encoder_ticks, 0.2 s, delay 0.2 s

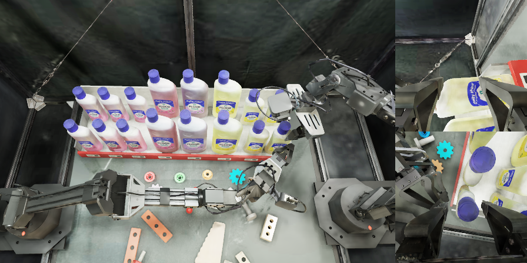R joints -55 -18 28 18 73 -71, 198 -255 188, -8 33 -94, 97 22 -1, 53. L joints 0 61 -45 97 39 -13, 156 -275 130, 63 -76 -14, -9 11 -99, 50. Camera -140 -20 875, 44 1 -90, -1 -100 -2
1423,1843,2366,2248,2878,1244,53,2052,2741,1531,3152,2493,1899,50

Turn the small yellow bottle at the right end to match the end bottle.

1417,1838,2354,2246,2894,1246,54,2040,2714,1580,3172,2507,1870,54
